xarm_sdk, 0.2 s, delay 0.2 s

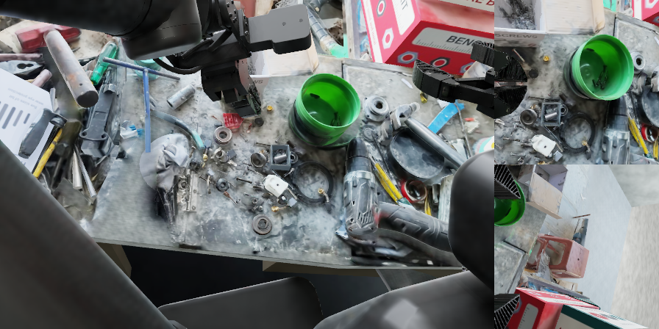R 371 -226 241, 81 11 -57, 15 -99 2, 105. L 398 36 105, -3 -47 -88, -99 15 -5, 4. Camera 79 236 702, 33 -25 -91, -23 -96 18
right.set_servo_cartesian([370.8, -226.5, 241.4, 177.9, -55.3, 10.6])
right.set_gripper_position(850)
left.set_servo_cartesian([398.1, 36.3, 104.7, -176.8, -28.1, -100.2])
left.set_gripper_position(33)

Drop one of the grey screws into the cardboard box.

left.set_servo_cartesian([444.6, 24.9, 115.9, -175.8, -29.5, -97.3])
left.set_gripper_position(0)
